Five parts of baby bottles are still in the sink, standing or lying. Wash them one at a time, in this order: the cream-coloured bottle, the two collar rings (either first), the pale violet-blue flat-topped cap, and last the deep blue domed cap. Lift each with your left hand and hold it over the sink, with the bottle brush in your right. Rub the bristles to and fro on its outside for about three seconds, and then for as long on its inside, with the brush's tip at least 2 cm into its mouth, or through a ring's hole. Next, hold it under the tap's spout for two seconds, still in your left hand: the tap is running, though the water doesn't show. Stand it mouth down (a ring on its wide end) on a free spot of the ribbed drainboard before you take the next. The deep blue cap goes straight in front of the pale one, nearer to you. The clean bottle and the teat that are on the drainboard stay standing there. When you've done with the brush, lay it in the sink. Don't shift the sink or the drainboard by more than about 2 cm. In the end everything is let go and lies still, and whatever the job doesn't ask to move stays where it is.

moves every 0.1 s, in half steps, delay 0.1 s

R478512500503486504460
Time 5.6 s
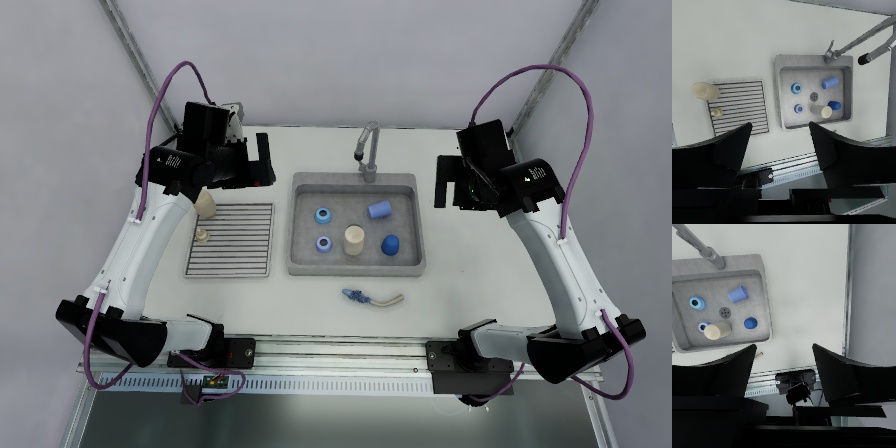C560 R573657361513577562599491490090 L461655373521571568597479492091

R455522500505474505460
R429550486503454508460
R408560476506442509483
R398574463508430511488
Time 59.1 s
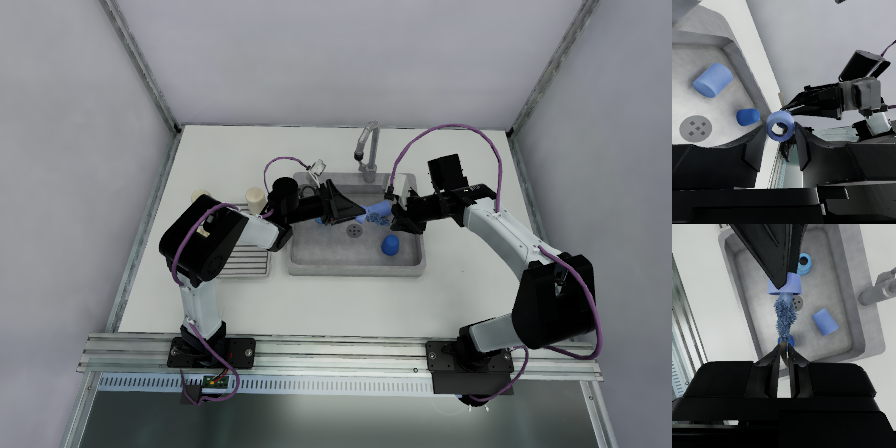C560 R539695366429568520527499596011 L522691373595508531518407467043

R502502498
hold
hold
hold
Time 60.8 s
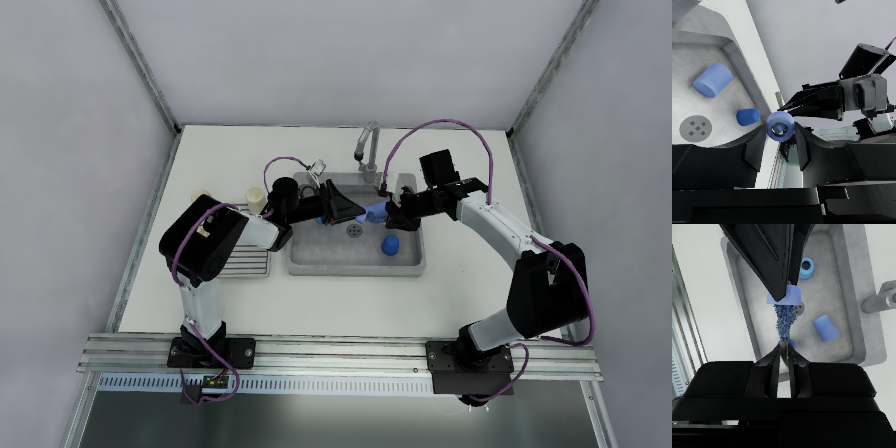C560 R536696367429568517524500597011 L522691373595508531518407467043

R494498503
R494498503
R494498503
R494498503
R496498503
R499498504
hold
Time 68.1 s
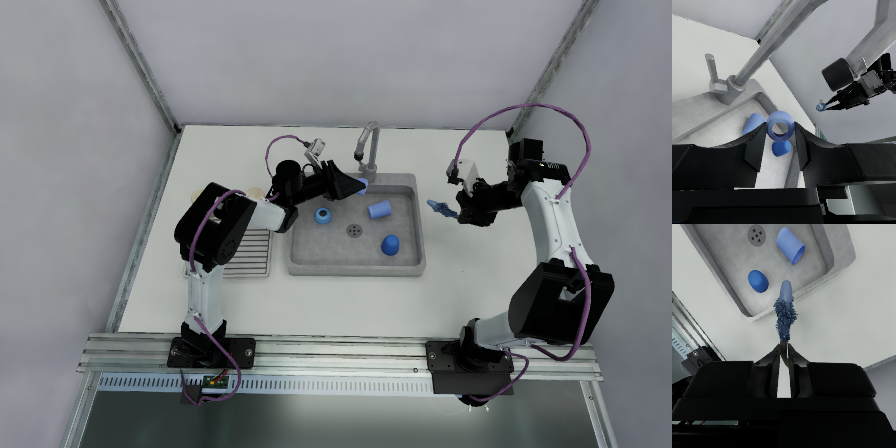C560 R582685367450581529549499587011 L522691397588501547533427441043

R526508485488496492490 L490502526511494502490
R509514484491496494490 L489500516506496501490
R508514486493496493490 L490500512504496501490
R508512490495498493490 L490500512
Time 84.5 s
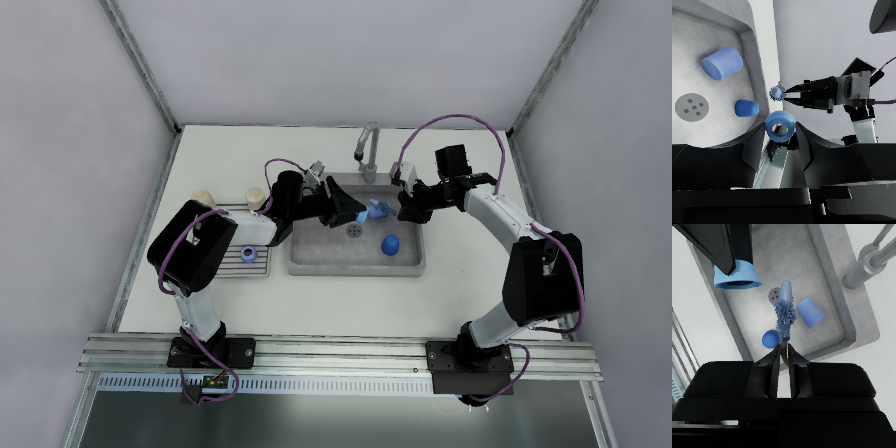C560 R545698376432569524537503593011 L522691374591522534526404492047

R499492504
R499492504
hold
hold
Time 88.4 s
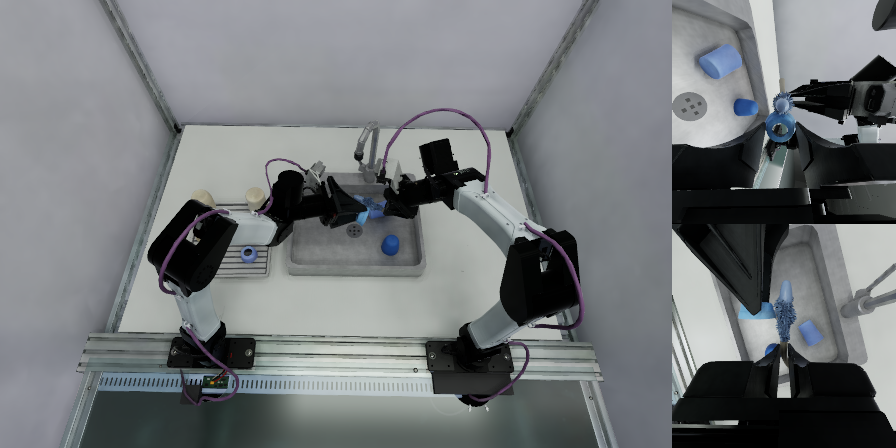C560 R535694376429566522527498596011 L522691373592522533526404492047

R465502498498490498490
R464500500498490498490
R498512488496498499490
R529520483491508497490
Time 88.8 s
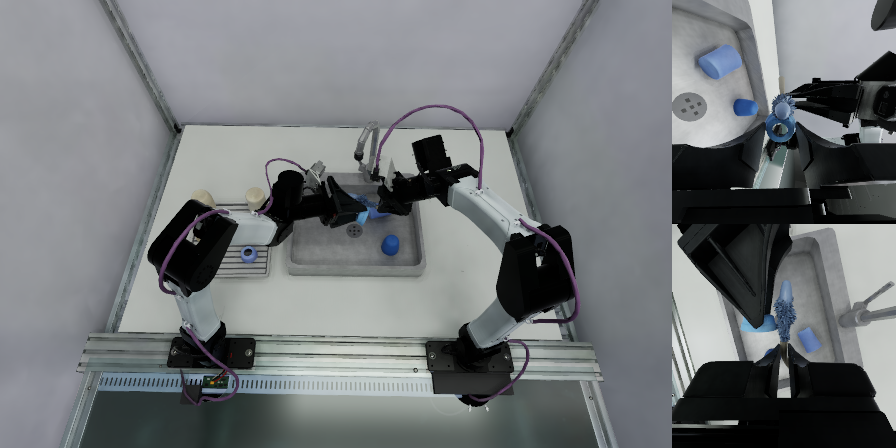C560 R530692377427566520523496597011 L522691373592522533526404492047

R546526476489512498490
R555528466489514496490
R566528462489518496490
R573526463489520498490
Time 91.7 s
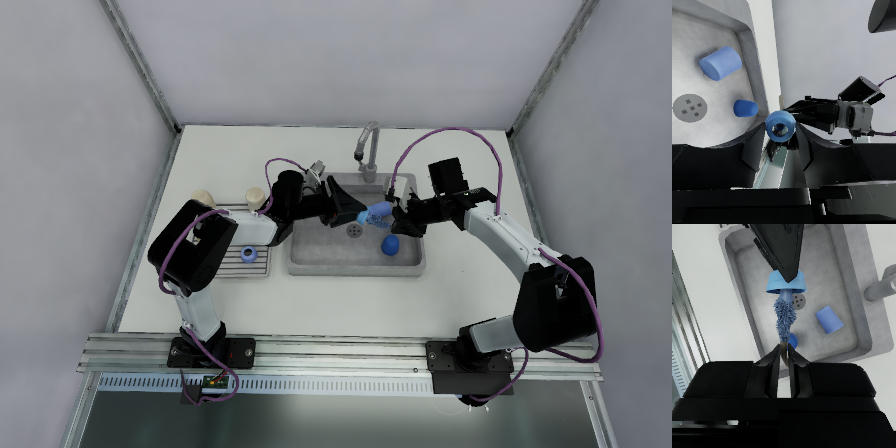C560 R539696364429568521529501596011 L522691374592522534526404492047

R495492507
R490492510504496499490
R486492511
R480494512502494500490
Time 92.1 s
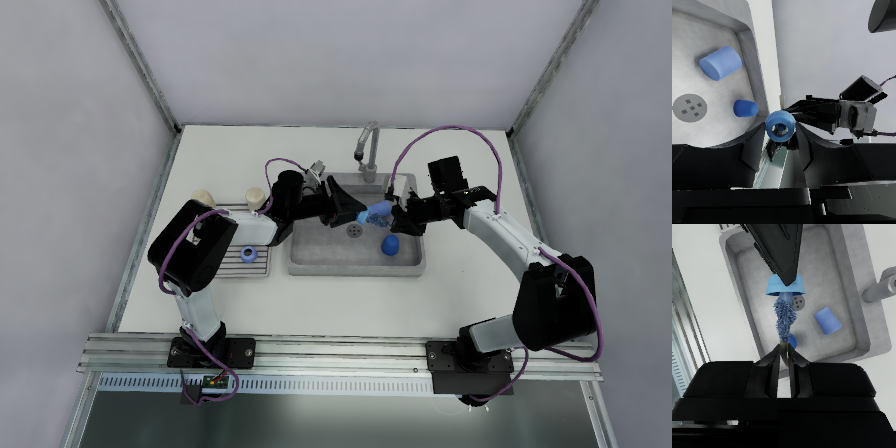C560 R538696365429567520528501596011 L522691374592522534526404492047

R480496512502494500490
R485498507
R492498503
R498496502
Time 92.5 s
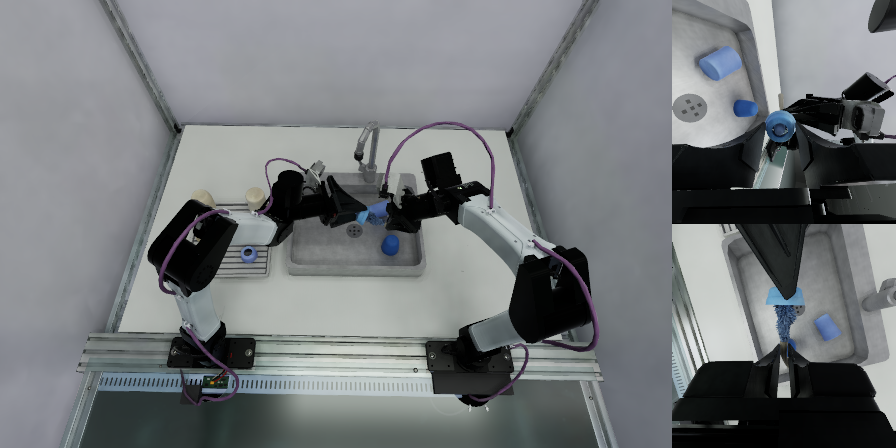C560 R536696366429568518525501597011 L522691374592522534526404492047

R499496504
R499496504
R499496504
R499496504
R500496502
hold
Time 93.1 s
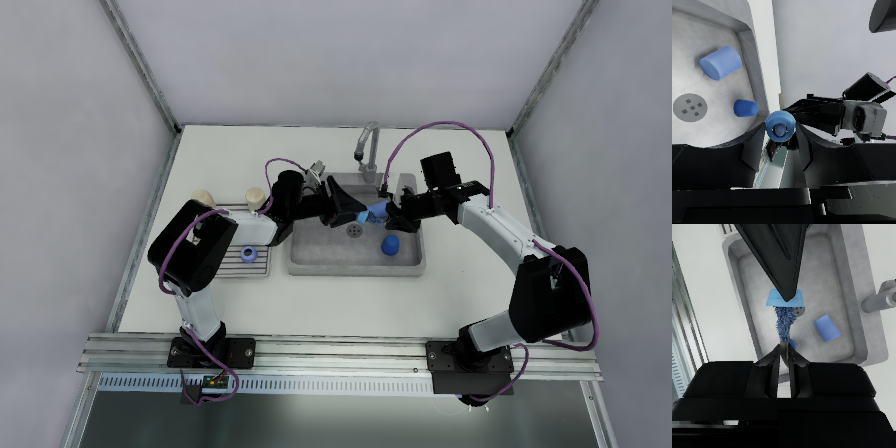C560 R535695367428567518525500597011 L522691374592522534526404492047

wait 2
R497498496502498500490
R493498493
R484494499504494499490
R477492506504492499490
R485492507504496501490
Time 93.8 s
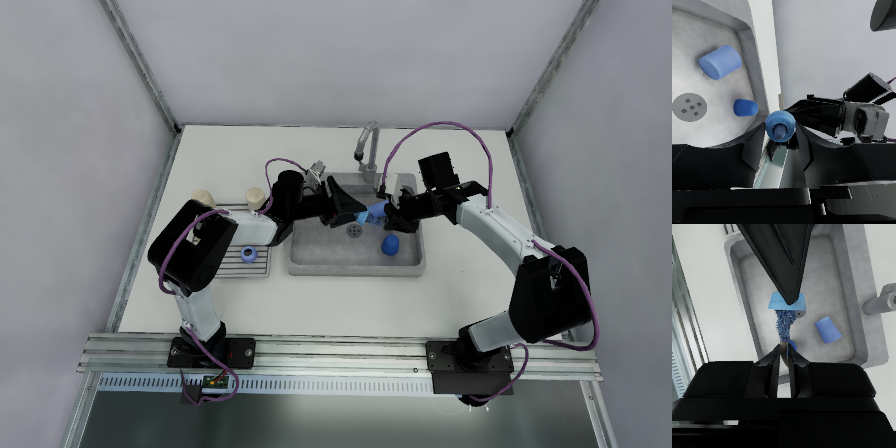C560 R534695366429568518524499597011 L522691373592522533526404492047

R494496503
R512502490500502502490
R523504482500504502490
R521506482
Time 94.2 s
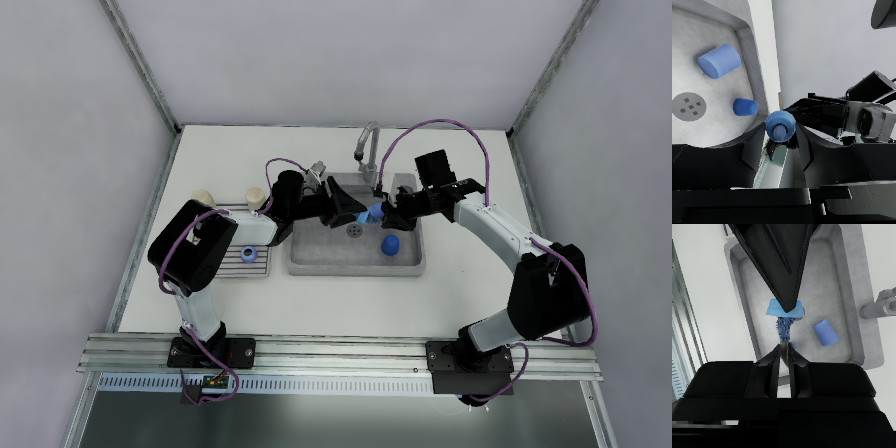C560 R533694367429568518523499597011 L522691373592522533526404492047

R519506480
R499502494500498502490
R487498504500494502490
R483496505500494502490
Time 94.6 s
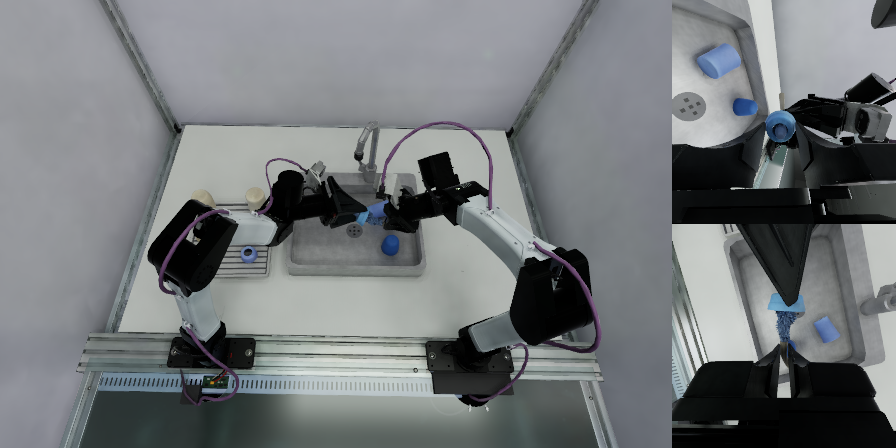C560 R534695366429568519524499597011 L522691373592522533526404492047

R481496509500494502490
R495500497500498502490
R510502488
R519504482498502502490
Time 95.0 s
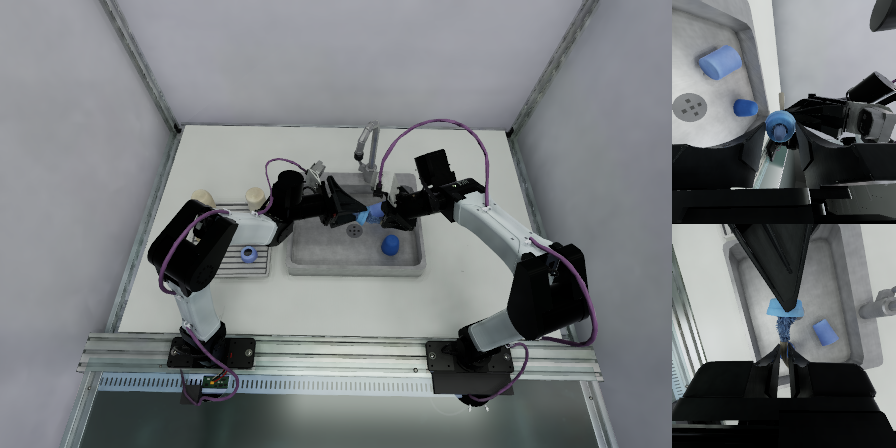C560 R533694367429568518523499597011 L522691374592522533526404492047

R526506477498504502490
R515504481
R502502489500498502490
R486498500501494504490
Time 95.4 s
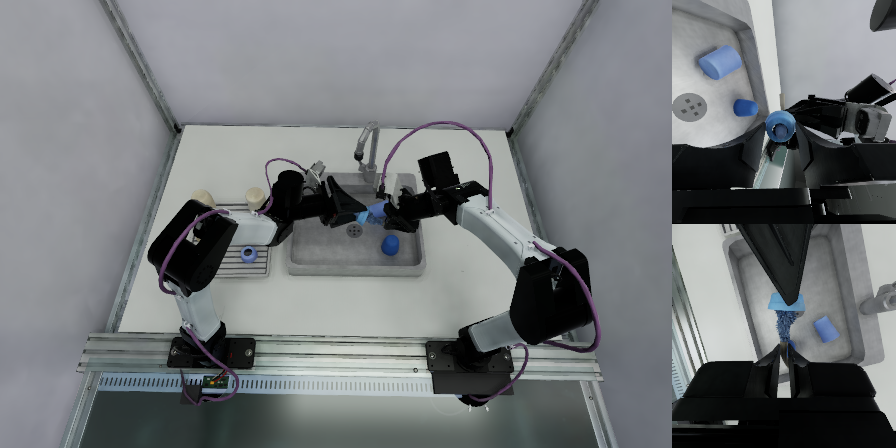C560 R535694366429568519524498597011 L522691374592522533526404492047

R477496506501492504490
R485496505501494504490
R490498502
R508502488498500502490
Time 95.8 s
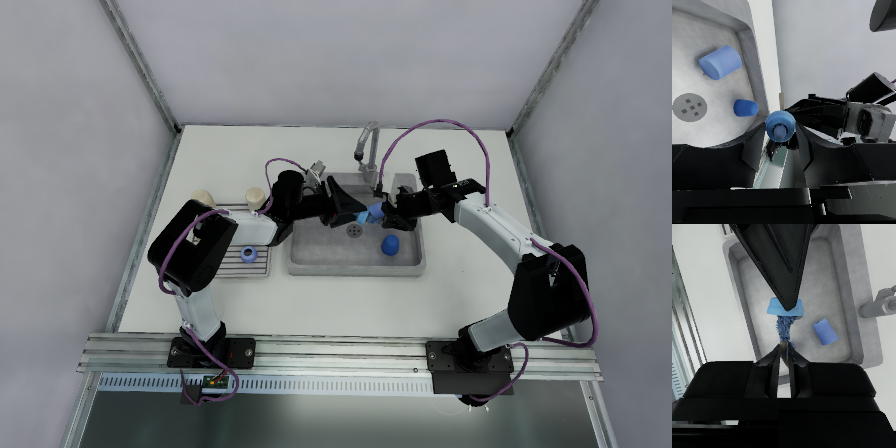C560 R533694367429568518523498597011 L522691374592522534526404492047

R521504480498504502490
R521504480
R517506479
R501502492499498504490
R486500500499494504490
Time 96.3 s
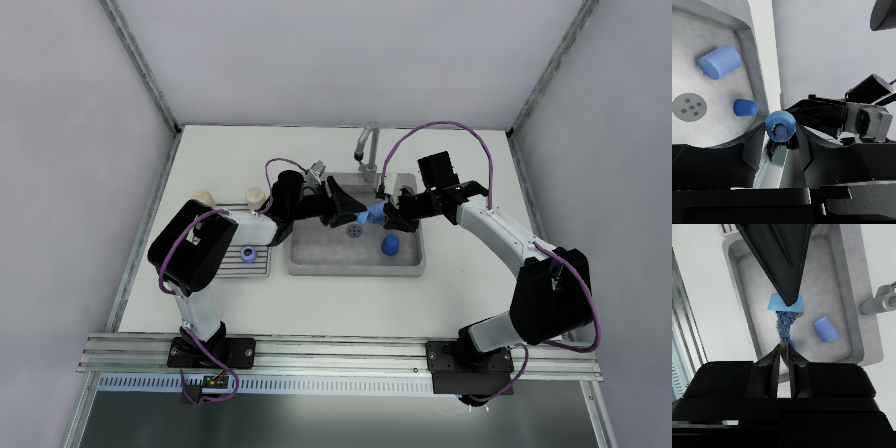C560 R535694366429568519524498597011 L522691373592522533526404492047

R482498503499494504490
R479496506499492504490
R493498497499496504490
R508502486499500504490
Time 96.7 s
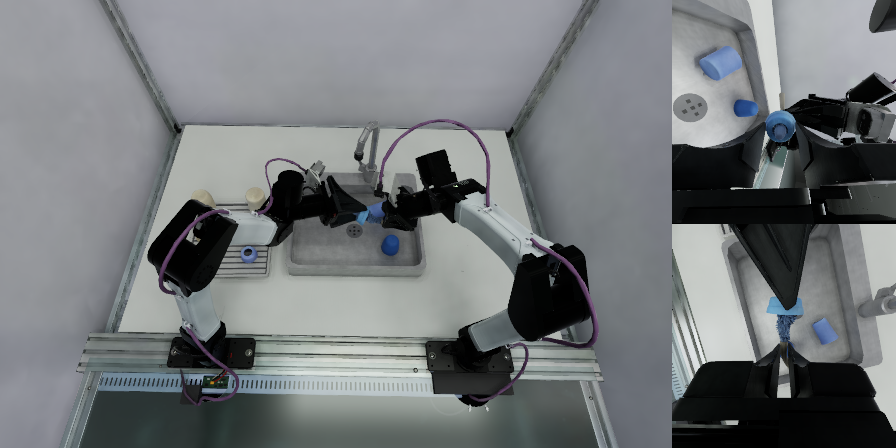C560 R533694367429568518523498597011 L522691374592522534526404492047

R519506480
R524508473498504502490
R514504487
R501498504499500504490
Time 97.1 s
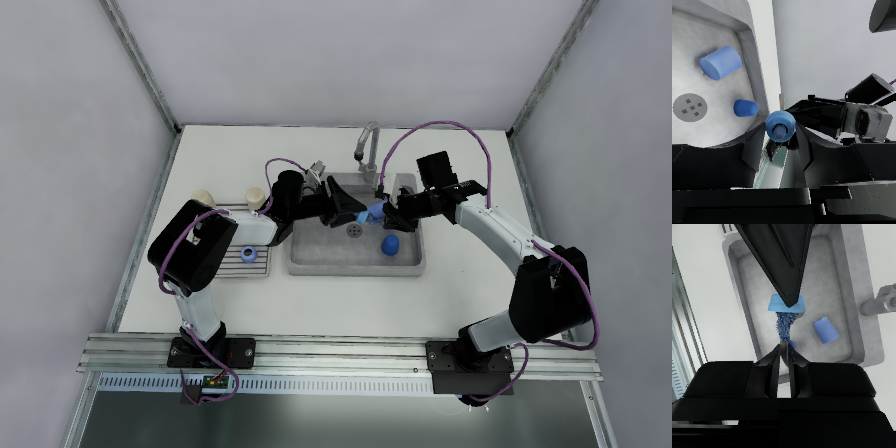C560 R535695366429568519524498597011 L522691374592522534526404492047

R495500509
R495500507
R497500505
hold
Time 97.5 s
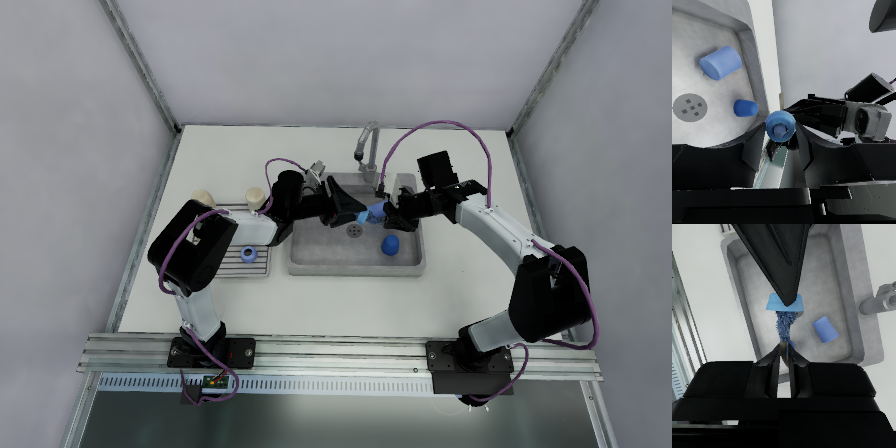C560 R535695367430568519524499597011 L522691374592522534526404492047

hold
R498496502
hold
hold
hold
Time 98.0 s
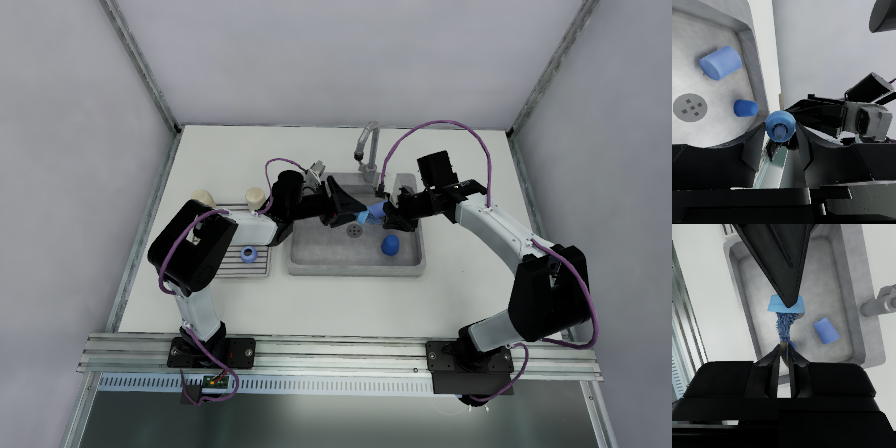C560 R534695367428567518524500597011 L522691374592522534526404492047

hold
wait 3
R521506490502504498490
R539512479500508498490
R571528451495510493490
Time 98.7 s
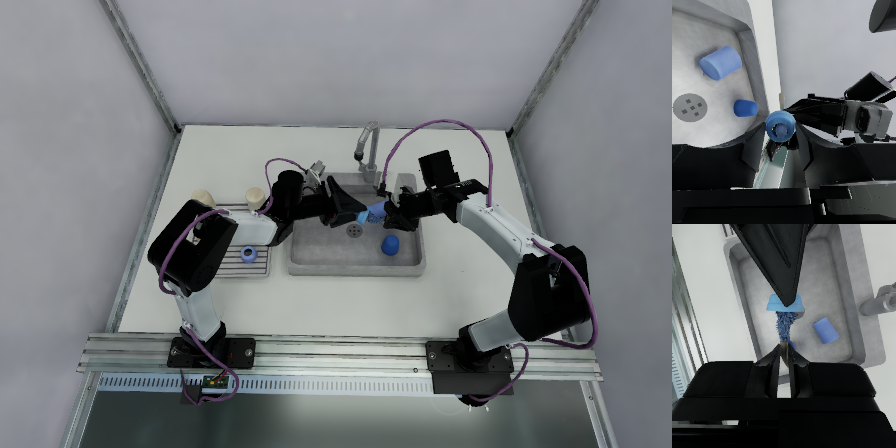C560 R536695367428567519525500597011 L522691374591522534526404492047

R592540425492510487490
R612532423488510480490 L500492522529498501490
R626522429483508473490 L498482547557498502490
R641496457481512471490 L493482587580494504490
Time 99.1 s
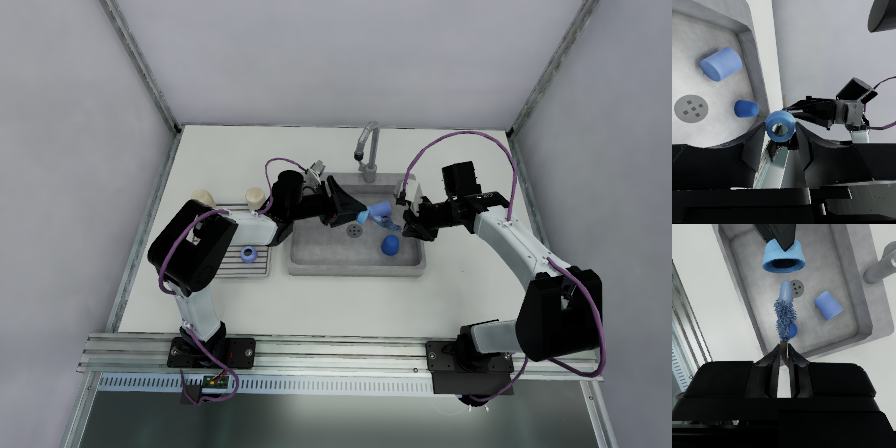C560 R551697361433571524534500594011 L522691375592520535527405485047

R652474475480512469490 L488484618592488506490
R652450496485514472490 L486490630589486507490
R646452501485514474490 L488492626583484508490
R616474488482512481490 L493490599566488507490
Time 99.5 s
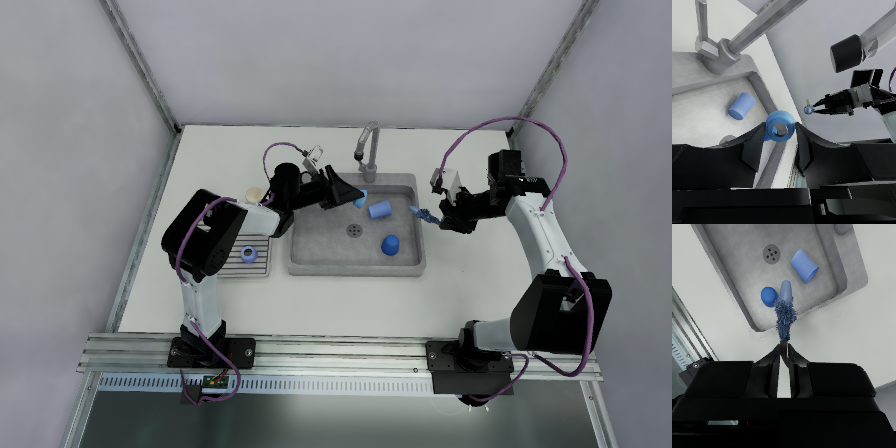C560 R574688367444577531546497589011 L520692392589509545532417453047

R588488482481508485490 L495488576551490503490
R546502472482502489490 L496488545533494502490
R521510470482498491490 L499486527522496500490
R506514466484496493490 L499488516514496500490
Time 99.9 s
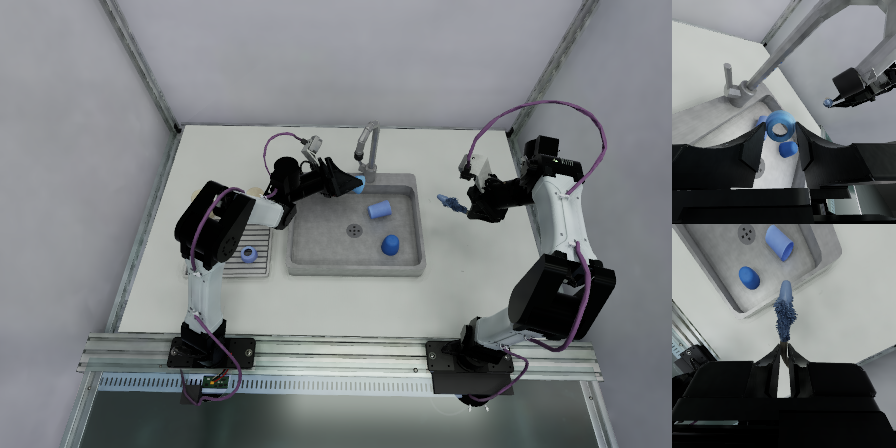C560 R585684368448579532550497587011 L520692399588503548535428440047

R503514469487498494490 L498490514510496498490
R504512475489498494490 L498492514508496497490
R504512477489498494490 L500492512506498497490
R502510479489498496490 L500494510
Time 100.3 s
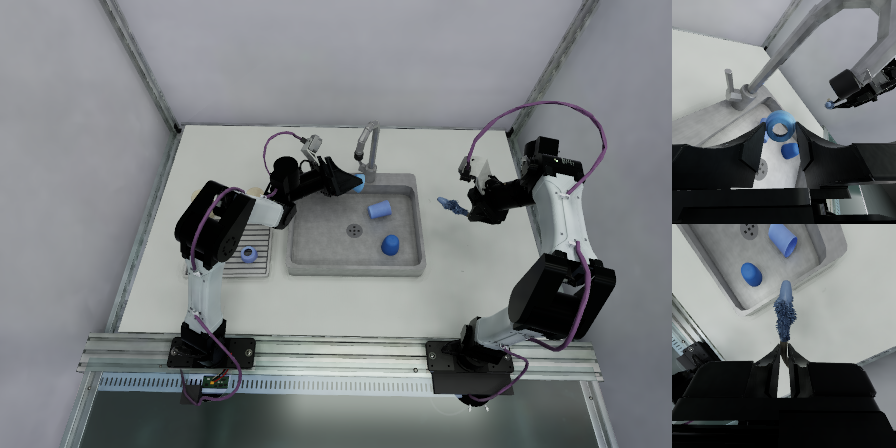C560 R585685367449580530549499587011 L520691400587502549535430439047

R501508484491500497490 L499498508
R500506490 L499500504
R499504496
hold
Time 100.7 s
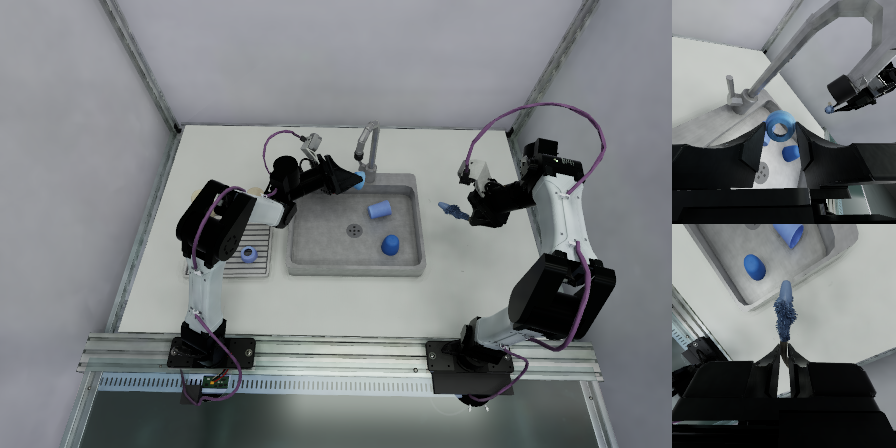C560 R586686364450583527549501587011 L520690401587500549535430437047

hold
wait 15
L474522492495486515490
L448544483491474528490
L409560445484466546490
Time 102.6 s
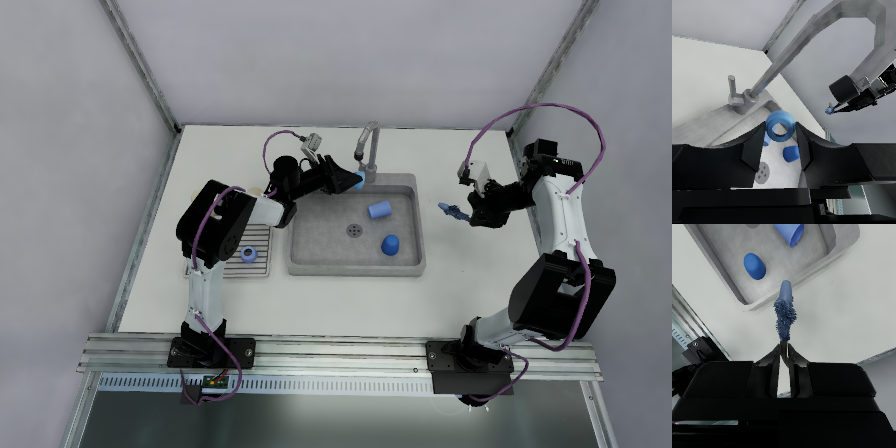C560 R586686364450583527549501587011 L519692401586502551538430439047

L380554409483464556490
L358538387485466564490
L347536381488470567490
L337550385485476574490
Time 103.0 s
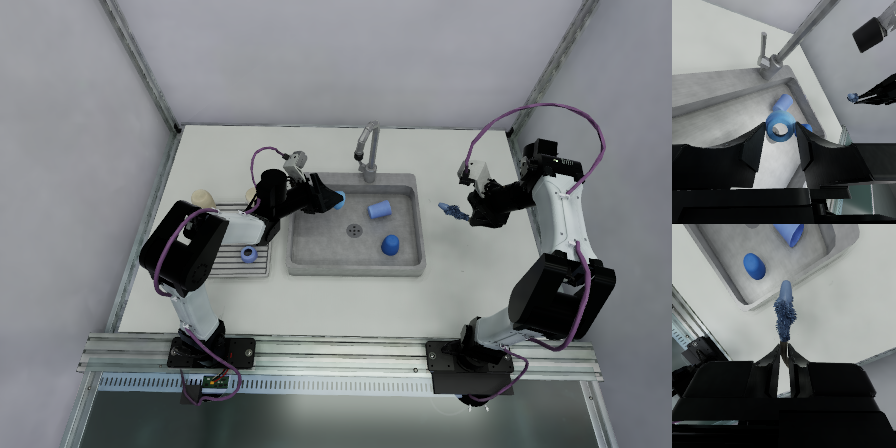C560 R586686364450583527549501587011 L501696387571527564565440454047

L332570388478480581490
L325578409475480586490
L320580422473482588490
L318580459473480586490
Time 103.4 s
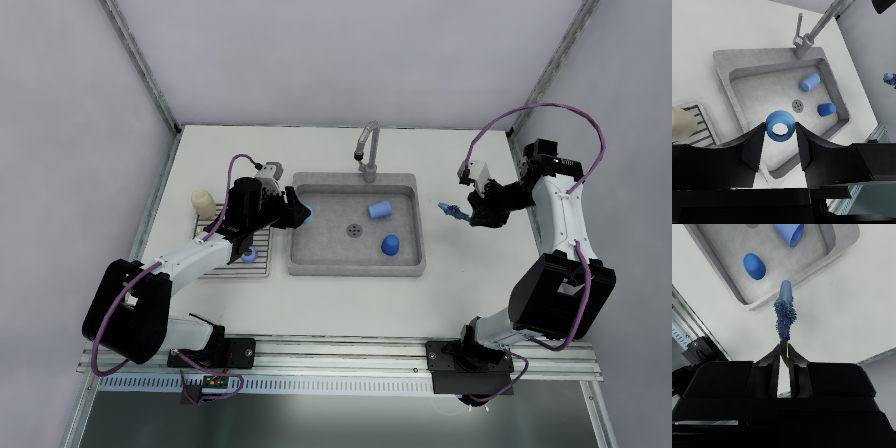C560 R586686364450583527549501587011 L477697377550549571586463465047

L321572489472480584490
L348564525476482569490
L373556549482484558490
L415574533483492540490
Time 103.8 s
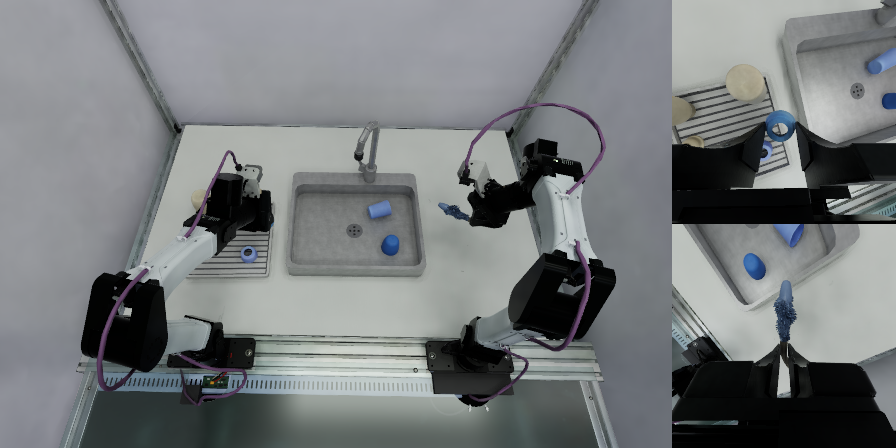C560 R586686364450583527549501587011 L453706380520569569598492480047

L444586514484496527490
L472576493487502517490
L485566486492502510490
L491548481493502507490
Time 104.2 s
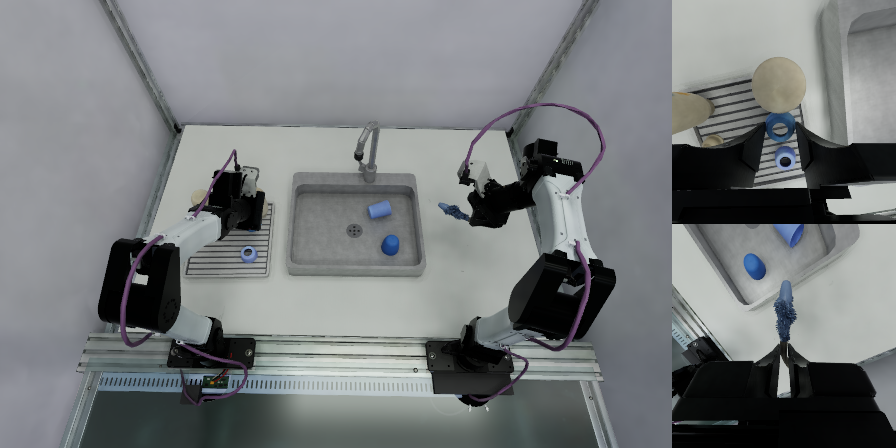C560 R586686364450582527549501587011 L447716382511576564598500482047

L493534481497502505490
L494520487
L496514489
L496514487
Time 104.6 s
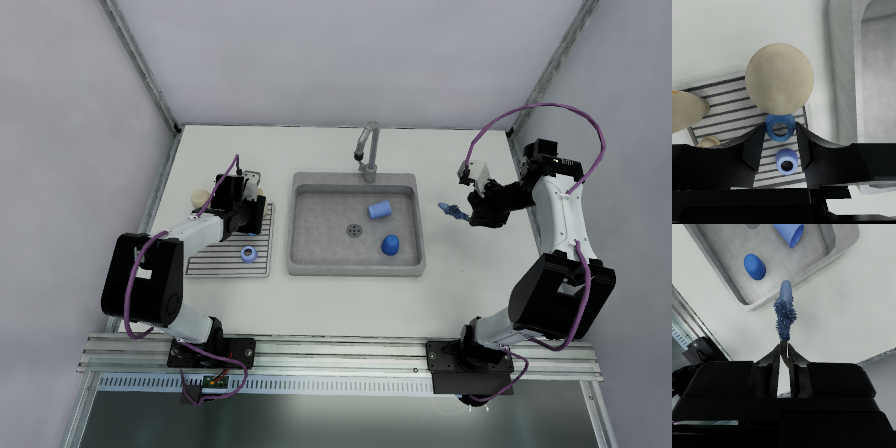C560 R586686364450582527549501587011 L447719382511577563598501482047

L495516485
L495514485
L496506491
hold
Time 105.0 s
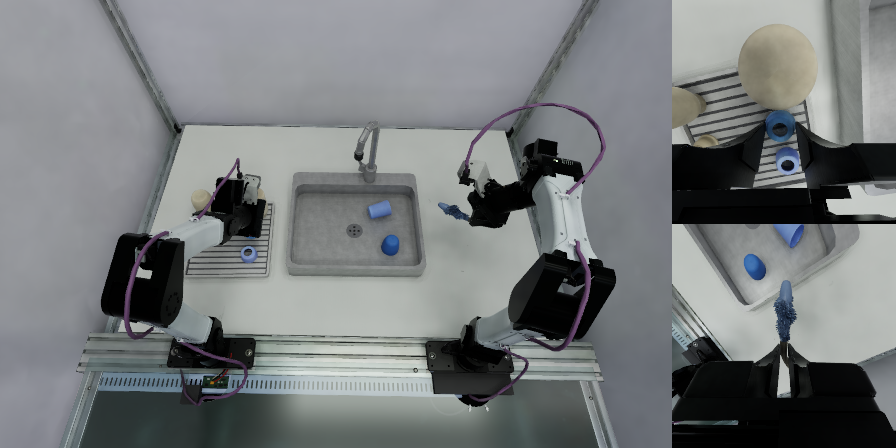C560 R586686364450582527549501587011 L446721380510578562598502481047

L498494502
L500494502
L500496502
L500496502
L500496502
L500496500
hold
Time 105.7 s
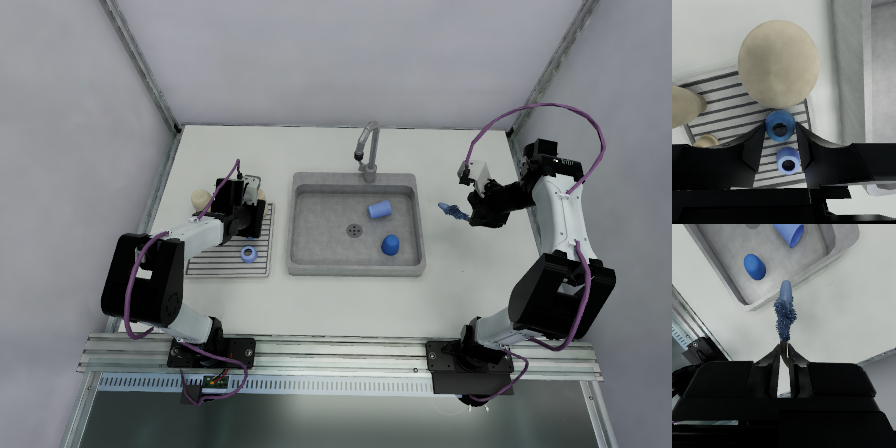C560 R586686364450582527549501587011 L446721380510578562598502481047

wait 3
L500508500496500501490
L500514500494500501490
L502516500494500501490
L502520500492500501490
L502518500492500501524
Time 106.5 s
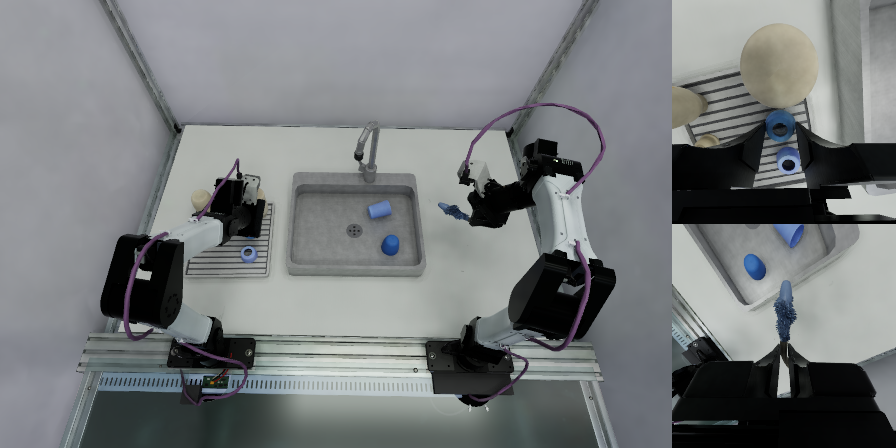C560 R586686364450582527549501587011 L446721380510578562598502481047

L500514502494500501524
L502508502496500501523
L503506504
L503506504
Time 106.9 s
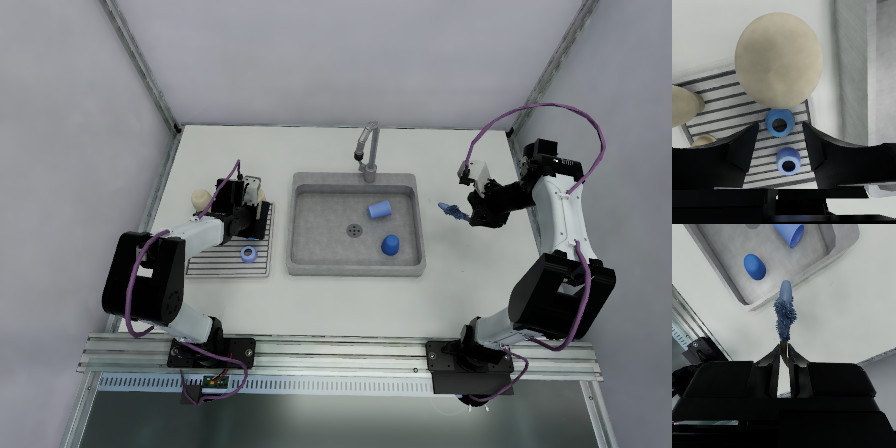C560 R586686364450582527549501587011 L446722380510579561598502481070

L503506504
L503504504
L503500504
L503496506
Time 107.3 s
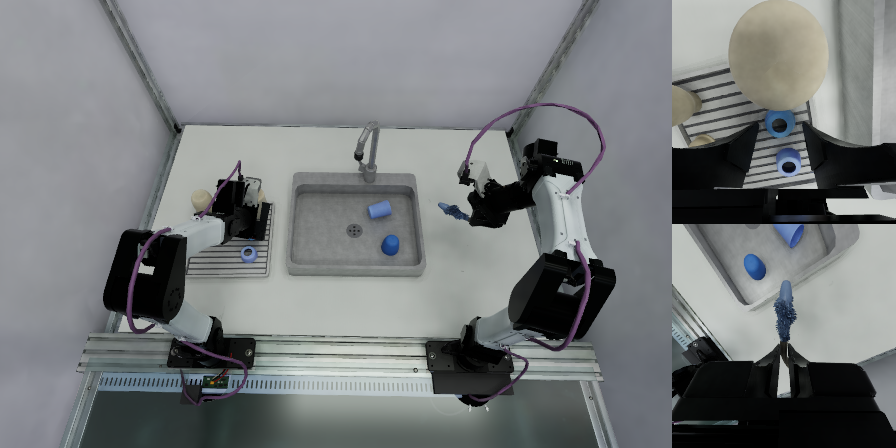C560 R586686364450582527549501587011 L446723379510580560598502481070

L503496504
L502498502
hold
hold
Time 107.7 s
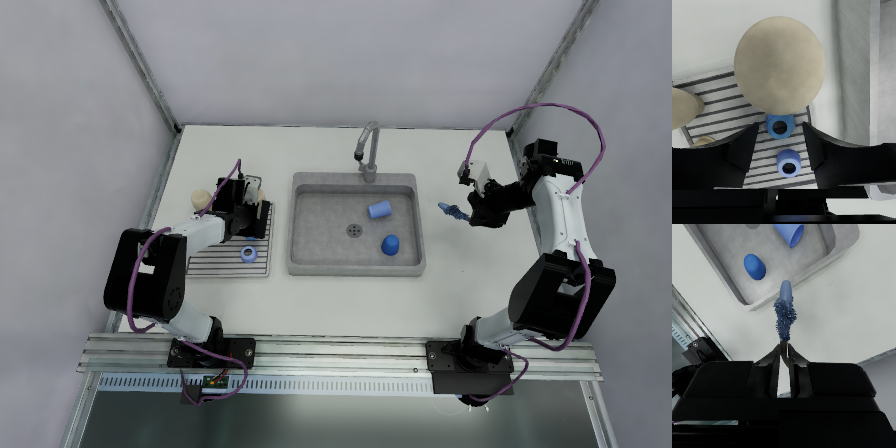C560 R586686364450582527549501587011 L446723380510579560598502481070

hold
hold
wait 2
L497488482492500501500
L493474463486498502500
